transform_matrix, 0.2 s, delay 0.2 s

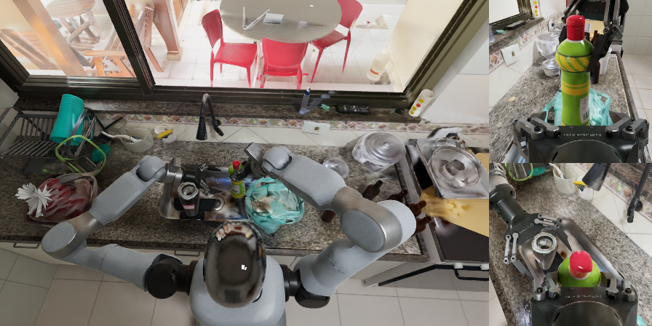R 423 39 360, 35 50 -79, 82 -57 0, 69. L 407 99 298, 15 -86 -49, -98 -17 0, 101. Camera -121 -31 1287, 53 3 -85, 5 -100 -1
right matrix: 0.456 0.819 0.349 0.423 0.648 -0.574 0.501 0.039 0.610 -0.002 -0.792 0.360; gripper: 0.069
left matrix: 0.081 -0.985 0.152 0.407 -0.488 -0.173 -0.856 0.099 0.869 -0.005 -0.495 0.298; gripper: 0.101

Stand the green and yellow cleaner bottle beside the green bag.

right matrix: 0.461 0.786 0.413 0.458 0.616 -0.618 0.489 -0.006 0.639 0.029 -0.768 0.388; gripper: 0.045
left matrix: 0.082 -0.985 0.154 0.408 -0.489 -0.174 -0.855 0.100 0.869 -0.006 -0.496 0.298
